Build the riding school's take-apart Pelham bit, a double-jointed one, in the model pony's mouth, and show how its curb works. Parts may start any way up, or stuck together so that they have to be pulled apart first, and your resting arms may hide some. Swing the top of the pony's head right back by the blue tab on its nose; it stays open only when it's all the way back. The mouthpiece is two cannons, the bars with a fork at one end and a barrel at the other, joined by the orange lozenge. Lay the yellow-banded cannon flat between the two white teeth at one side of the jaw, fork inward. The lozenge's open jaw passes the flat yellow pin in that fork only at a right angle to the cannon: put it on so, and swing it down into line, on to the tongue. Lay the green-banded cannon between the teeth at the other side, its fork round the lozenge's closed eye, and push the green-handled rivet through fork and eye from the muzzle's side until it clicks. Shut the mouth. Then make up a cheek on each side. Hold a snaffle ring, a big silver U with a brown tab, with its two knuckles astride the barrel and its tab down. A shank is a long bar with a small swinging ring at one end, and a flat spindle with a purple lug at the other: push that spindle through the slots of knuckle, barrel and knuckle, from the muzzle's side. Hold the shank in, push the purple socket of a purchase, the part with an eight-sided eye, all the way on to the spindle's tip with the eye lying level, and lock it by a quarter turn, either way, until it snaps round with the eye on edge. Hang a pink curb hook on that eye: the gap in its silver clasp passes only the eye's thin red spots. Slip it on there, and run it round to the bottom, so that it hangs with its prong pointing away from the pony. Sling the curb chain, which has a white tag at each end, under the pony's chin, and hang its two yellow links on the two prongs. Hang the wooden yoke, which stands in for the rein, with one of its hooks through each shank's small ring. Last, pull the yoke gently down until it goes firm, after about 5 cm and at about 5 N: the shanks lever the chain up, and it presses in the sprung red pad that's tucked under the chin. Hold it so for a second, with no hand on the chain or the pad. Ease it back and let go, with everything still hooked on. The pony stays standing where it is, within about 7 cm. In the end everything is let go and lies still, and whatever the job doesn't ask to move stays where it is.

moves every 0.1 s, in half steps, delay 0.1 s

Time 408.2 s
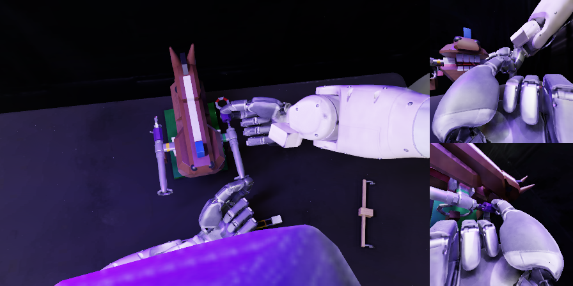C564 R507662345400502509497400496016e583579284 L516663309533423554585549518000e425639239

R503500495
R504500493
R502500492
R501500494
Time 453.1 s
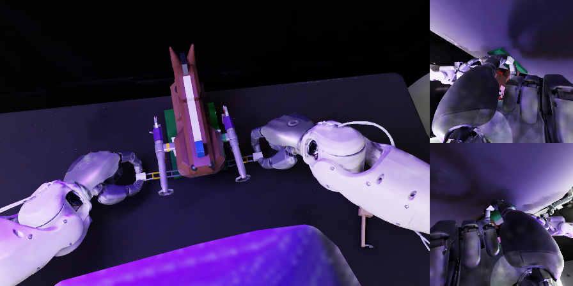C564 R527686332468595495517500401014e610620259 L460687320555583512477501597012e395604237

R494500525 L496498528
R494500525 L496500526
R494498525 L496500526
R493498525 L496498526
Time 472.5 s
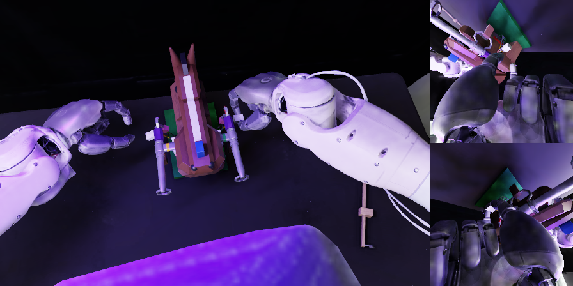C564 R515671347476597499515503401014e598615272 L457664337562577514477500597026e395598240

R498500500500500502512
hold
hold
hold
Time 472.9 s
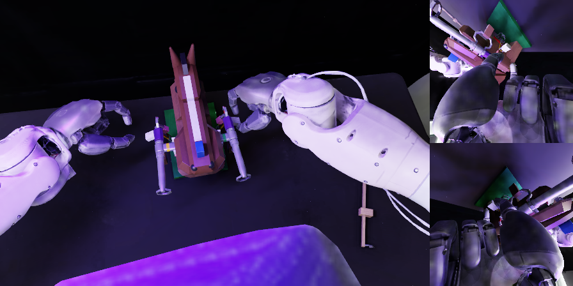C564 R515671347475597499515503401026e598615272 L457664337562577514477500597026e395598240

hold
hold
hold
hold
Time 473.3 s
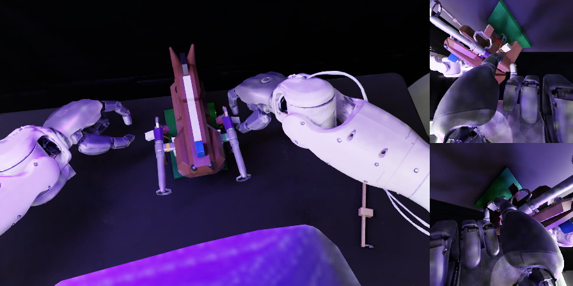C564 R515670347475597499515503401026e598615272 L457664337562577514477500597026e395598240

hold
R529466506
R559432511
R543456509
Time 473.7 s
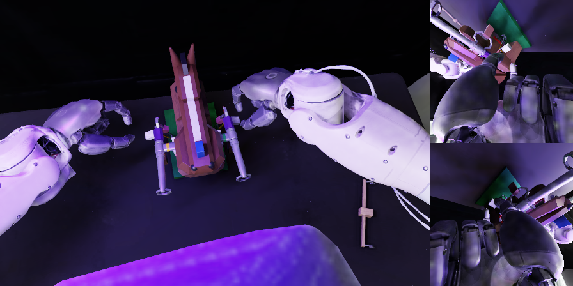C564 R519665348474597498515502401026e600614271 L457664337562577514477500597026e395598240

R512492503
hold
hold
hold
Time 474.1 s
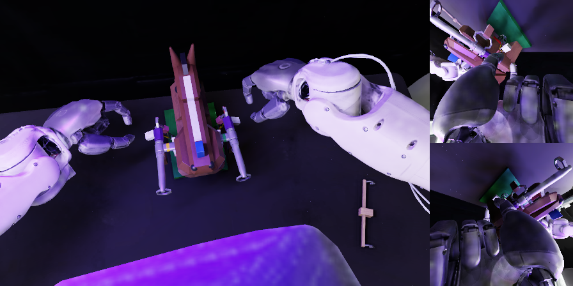C564 R522662349474597499515503401026e603611270 L457664337562577514477500597026e395598240

hold
hold
hold
hold
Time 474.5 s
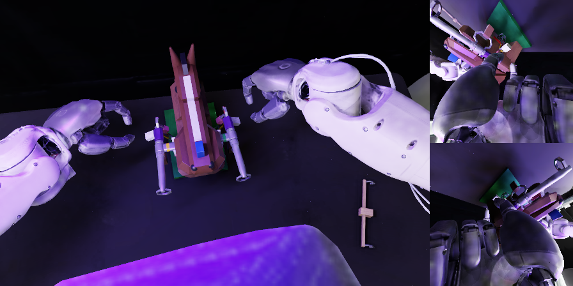C564 R522662349474597499515503401027e603611270 L457664337562577514477500597026e395598240

hold
hold
hold
hold
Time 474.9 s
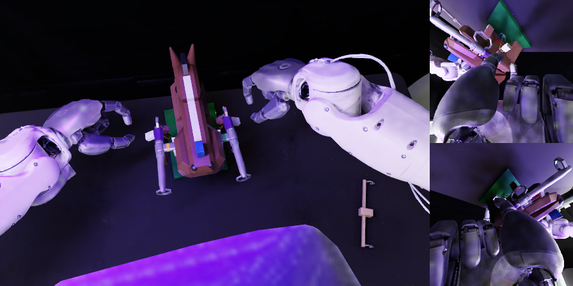C564 R522662349474597499515503401027e603611270 L457664337562577514477500597026e395598240

hold
hold
hold
hold
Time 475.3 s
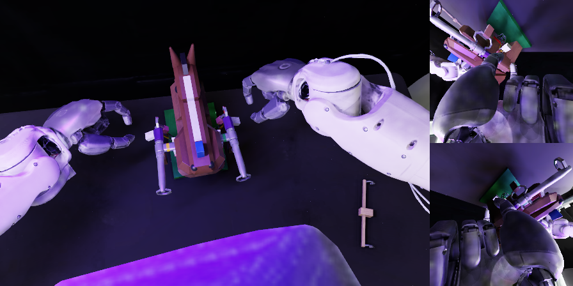C564 R522662349474597499515503401027e603611270 L457664337562577514477500597026e395598240

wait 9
R500454500
R500410500
R502440502
R500488502
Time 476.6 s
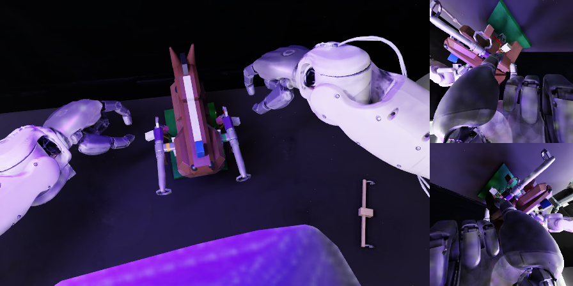C564 R522652349475597499515502401027e604608270 L457664337562577514477500597026e395598240

R500500500
hold
R500504498e500502498
R510518492497502505500e508508490
R521536486493506513500e520518476
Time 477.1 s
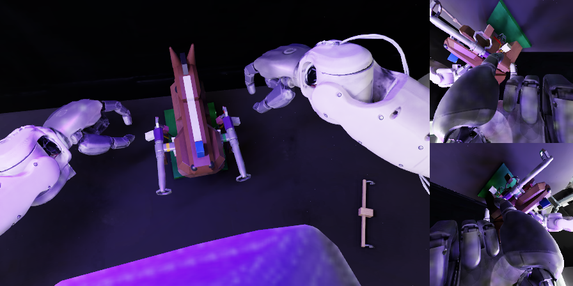C564 R523652348474596498515502401027e605609269 L457664337562577514477500597026e395598240

R533552479490508518500e528524465
R546562469489512520500e537526453
R559570462489514522500e543524442
R571574456491516523500e547518434
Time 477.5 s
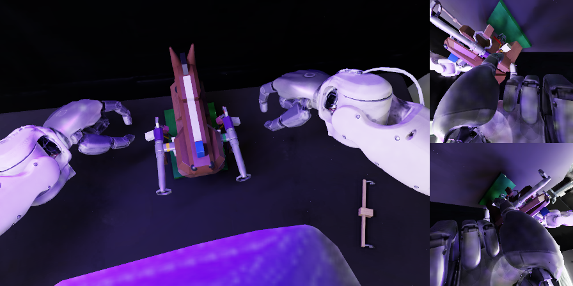C564 R531664343460591494508496400027e612613261 L457664337562577514477500597026e395598240

R581574448491520521500e549510427
R590570442494520519500e547498424
R598564437497520516500e547486424
R602554434498520510500e542474427
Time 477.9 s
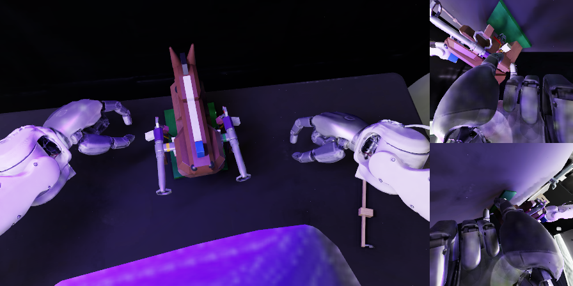C564 R549679331445584496494491401027e622614245 L457664337562577514477500597026e395598240

R603544430501518506500e539462433
R599534431503514503500e533452444
R592524434505512497500e526446455
R583512438507508495500e522442466
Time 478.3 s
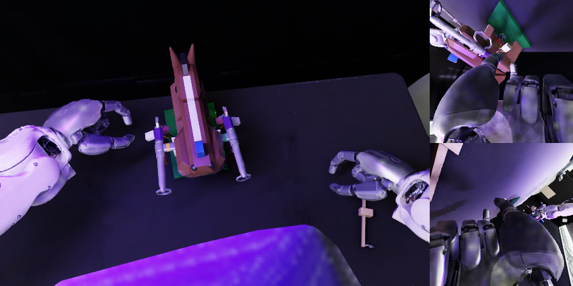C564 R569688318441581503483492402027e630607233 L457664337562577514477500597026e395598240

R570506443507504495500e515442479
R558500451505502495500e511448488
R546498459505500495500e506454493
R533496468505500495500e503464497
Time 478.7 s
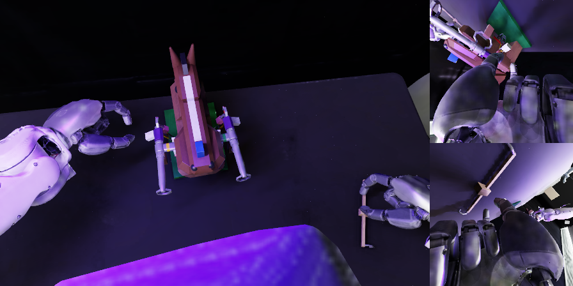C564 R585689304445583510479498402027e633594228 L457664337562577514477500597026e395598240

R523494480503500495500e502472500
R513498488e500484502
R505500495e499494504
hold
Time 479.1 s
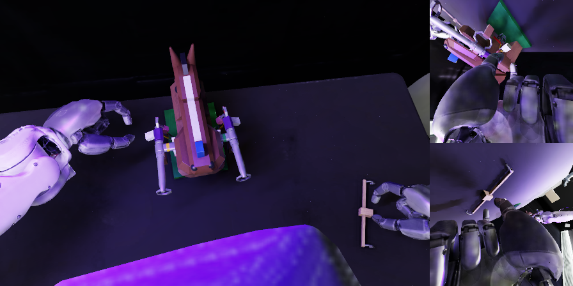C564 R589689300447584511479500402027e634589227 L457664337562577514477500597026e395598240

hold
hold
hold
R500502502
R500504500
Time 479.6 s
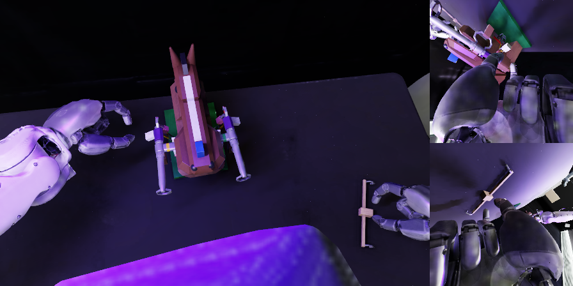C564 R589689300447584511479500402027e634589227 L457664337562577514477500597026e395598240

R500506498
R500508500
R500508500
R500506498
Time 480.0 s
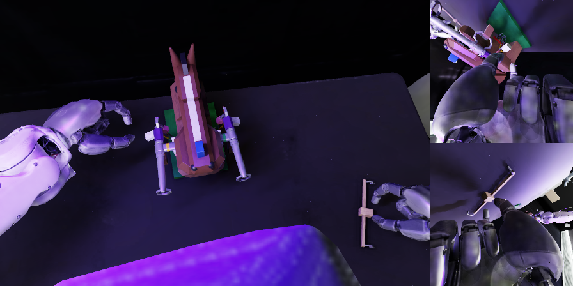C564 R590690300447584511479500402027e634591227 L457664337562577514477500597026e395598240

R498508498
R498508500
R500508500
R500508498
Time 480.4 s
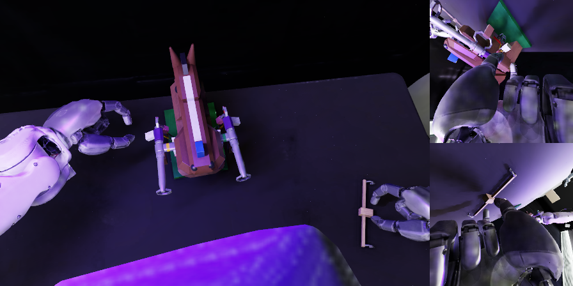C564 R590691300447584511479500402027e633592227 L457664337562577514477500597026e395598240

R500508498
R500506498
R498506498
R498506500
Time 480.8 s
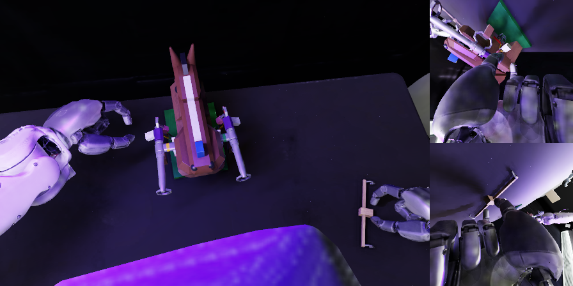C564 R590692300447584512479500402027e633593227 L457664337562577514477500597026e395598240

R498508500
R498508498
R498508498
R500508500
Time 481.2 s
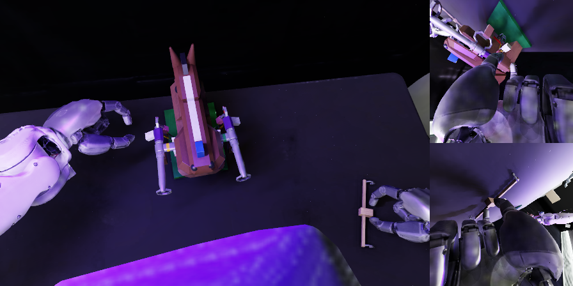C564 R590694300447584511479500402027e633594227 L457664337562577514477500597026e395598240

R500506500
R498504500
R496506499
R498508500
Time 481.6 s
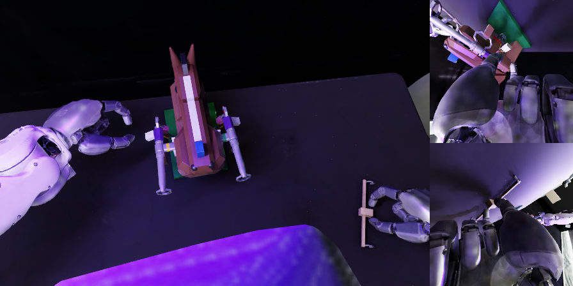C564 R590695300447584511479500402027e633596227 L457664337562577514477500597026e395598240

R498508500
R496504499500500500494
R498502500500500500494
R498502500500500500494
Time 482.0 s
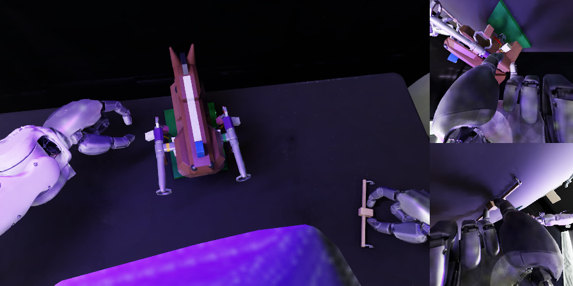C564 R590696300447584511479500402026e633597227 L457664337562577514477500597026e395598240

R496502499
hold
hold
hold
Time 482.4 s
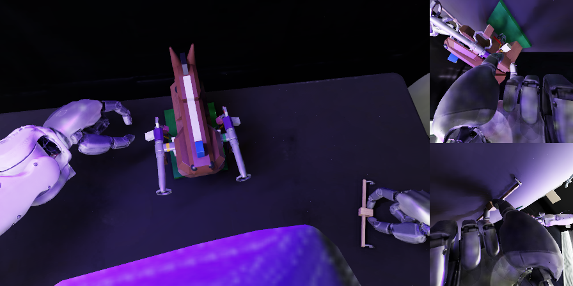C564 R589696300447584511479500402019e633597227 L457664337562577514477500597026e395598240

hold
R500502502500500500489
R500500500500500500489
R500500500
hold
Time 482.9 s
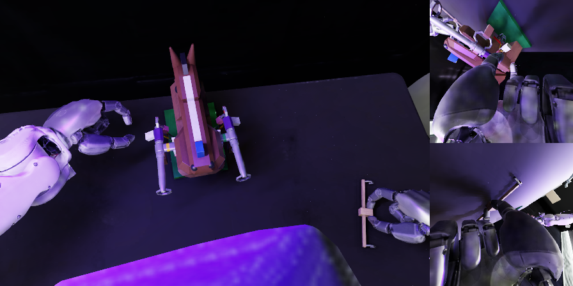C564 R589696300447584511479500402014e633597227 L457664337562577514477500597026e395598240

hold
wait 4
R500482500
R500466500
R502460500
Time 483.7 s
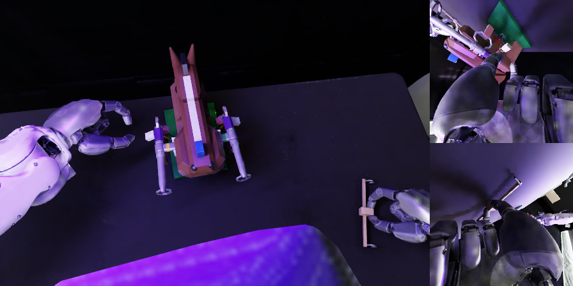C564 R589694300447584511479500402013e633595227 L457664337562577514477500597026e395598240

R502460500
R504478501
R504494501
hold
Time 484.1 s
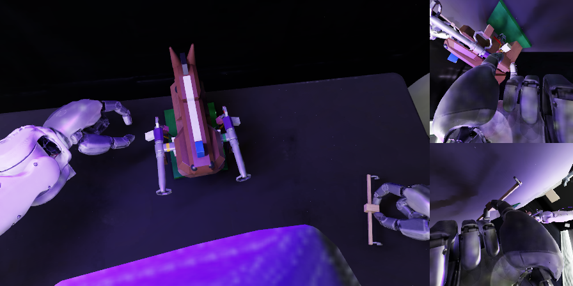C564 R589688300447584511479500402013e634589227 L457664337562577514477500597026e395598240

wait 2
R498500500e500500500
R492502498e500502498
R483504494e500506498
R473504494e500510498
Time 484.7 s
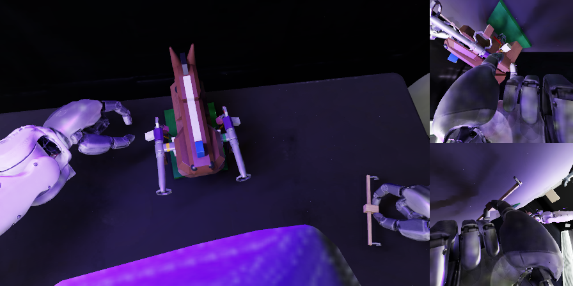C564 R588688299447584511479500402013e634589227 L457664337562577514477500597026e395598240

R464506494500502502490e500514498
R457506493e500516500
R451502491e500516502
R448500493502498502490e499516506
